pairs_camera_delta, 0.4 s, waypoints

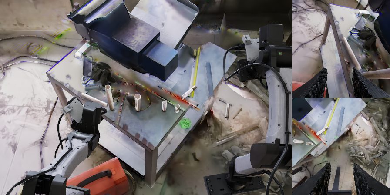R 323 -81 990, -7 8 99, 99 -13 8, 38. L -233 57 1135, -29 -34 89, 76 -66 0, 41. Camera 1106, 0 -52 -85

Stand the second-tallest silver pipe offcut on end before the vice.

R: position x=+0 y=+0 z=+0 grip=+1 | L: position x=-24 y=-26 z=+18 rotation rx=-24.5 ry=+15.0 rz=-17.4 grip=+1
